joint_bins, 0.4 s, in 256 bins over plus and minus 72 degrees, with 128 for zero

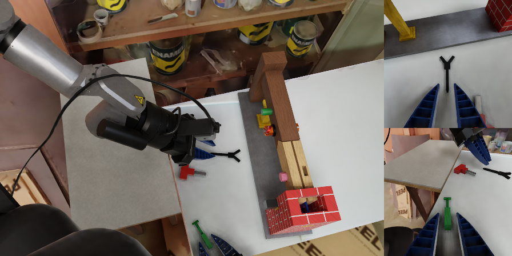R joints -22 -68 71 -122 9 -5 -50, 212 -17 14, 23 88 -41, 97 -26 -1, 29. L joints -75 80 -105 -123 5 17 17, 377 133 31, 45 -54 -71, -77 -64 -1, 25. Camera 152 -21 775, 29 28 -91, 69 -72 0

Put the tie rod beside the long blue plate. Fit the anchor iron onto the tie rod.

128 128 128 128 128 128 128 76 132 121 131 135 126 129 126 60
